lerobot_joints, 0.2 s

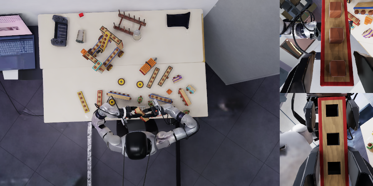R joints -57 -82 81 -27 107 -4 64, 163 -37 212, -13 97 22, 71 24 -67, 31. L joints -59 46 -15 -17 19 -72 -47, 181 -18 239, -7 -91 -41, 71 25 -66, 50. Camera 240 -24 1505, 5 -1 -100, -9 -100 0
{"right_j1.pos": -57.2, "right_j2.pos": -82.3, "right_j3.pos": 80.8, "right_j4.pos": -27.0, "right_j5.pos": 106.9, "right_j6.pos": -4.3, "right_j7.pos": 63.8, "right_grip.pos": 38, "left_j1.pos": -58.8, "left_j2.pos": 46.0, "left_j3.pos": -14.7, "left_j4.pos": -16.7, "left_j5.pos": 19.3, "left_j6.pos": -72.4, "left_j7.pos": -47.3, "left_grip.pos": 61}

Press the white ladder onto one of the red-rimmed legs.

{"right_j1.pos": -56.5, "right_j2.pos": -83.7, "right_j3.pos": 81.2, "right_j4.pos": -24.2, "right_j5.pos": 106.7, "right_j6.pos": -4.0, "right_j7.pos": 68.5, "right_grip.pos": 0, "left_j1.pos": -58.7, "left_j2.pos": 47.7, "left_j3.pos": -13.8, "left_j4.pos": -15.9, "left_j5.pos": 17.9, "left_j6.pos": -74.0, "left_j7.pos": -46.8, "left_grip.pos": 62}
